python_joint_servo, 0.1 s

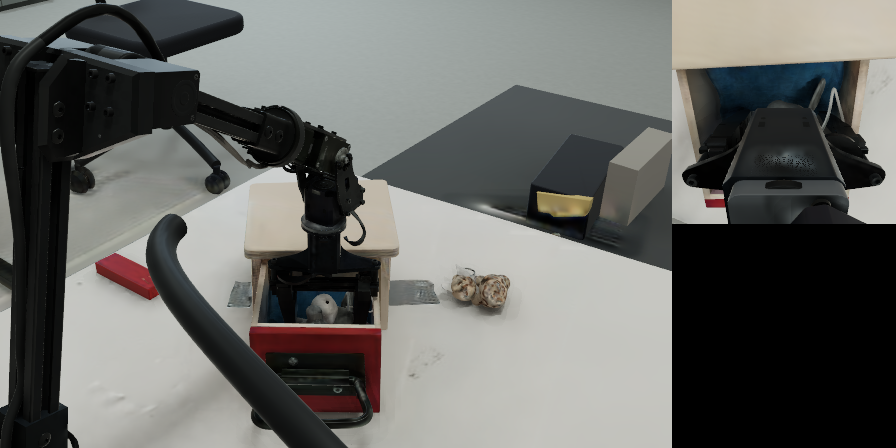R joints 5 13 17 1 58 -32, 324 31 70, 1 1 -100, 59 -81 0, 56. Camera -153 -352 512, 69 53 -49, 61 -79 0
arm.servo_j([0.094, 0.230, 0.299, 0.024, 1.005, -0.556])
arm.gripper.move(0.056)

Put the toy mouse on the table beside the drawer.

arm.servo_j([0.091, 0.236, 0.305, 0.032, 0.999, -0.564])
arm.gripper.move(0.049)
